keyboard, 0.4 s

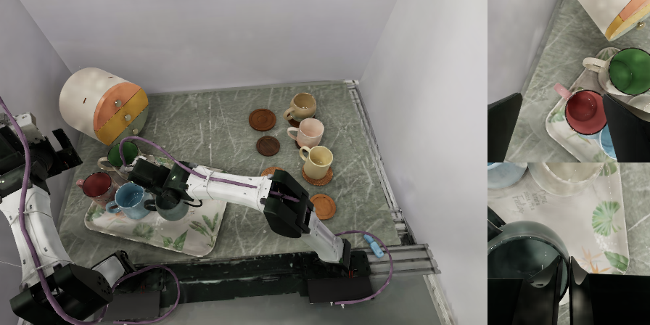R -226 780 363, -37 80 47, 47 -28 84, 6. L -522 651 389, -35 59 73, 90 0 43, 91. Camera 909, -2 87 50, 100 2 0

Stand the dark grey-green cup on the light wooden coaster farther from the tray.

R> d58 r5 s3 e5 x6
